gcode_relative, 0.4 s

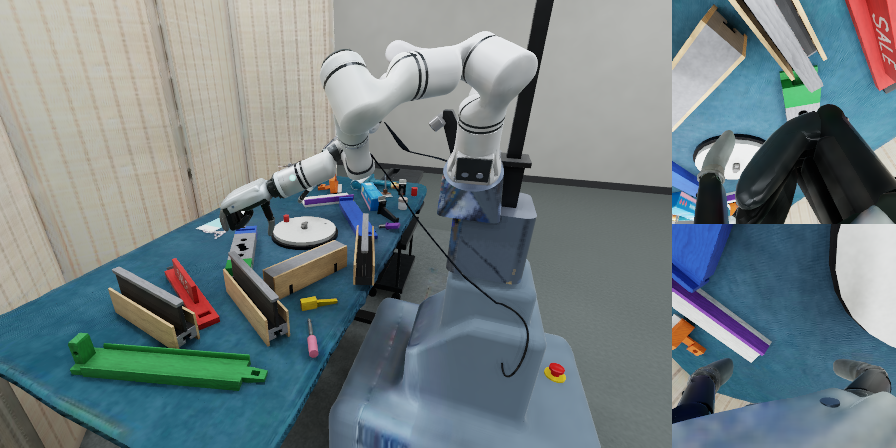R 527 -143 100, 34 -47 -82, 30 88 -38, 89, tips -5 72 143, -12 148 152, -15 87 76, -34 79 72, -51 80 66. L 469 296 149, 28 -33 -90, 91 40 13, 90, tips 6 69 143, 17 150 151, 21 87 84, 37 78 73, 54 80 67. Camera 1 906 486, 34 -85 -40, -93 -37 -1

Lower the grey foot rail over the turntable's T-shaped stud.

T1 G91 G1 X6.8 Y-0.1 Z7.5 A5.4 B-0.2 C-5.9 S80.2
T1 M100 (thumb) 0.1 2.3 -1.2
T1 M100 (index) -0.3 -2.6 0.3
T2 G91 G1 X35.6 Y-22.6 Z-17.9 A1.2 B2.8 C1.6 S87.7
